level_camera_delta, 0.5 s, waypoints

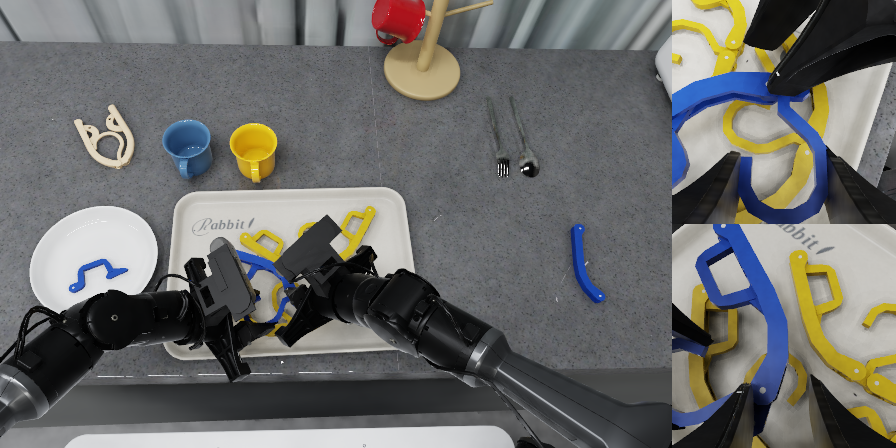R -10 660 241, -49 78 40, 67 4 74, 29. L -70 669 206, 62 73 31, 45 -1 -89, 46. Camera 745, 5 89 46, 100 -6 0

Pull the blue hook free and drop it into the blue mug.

R485484511510497505501 L500500500500500500456
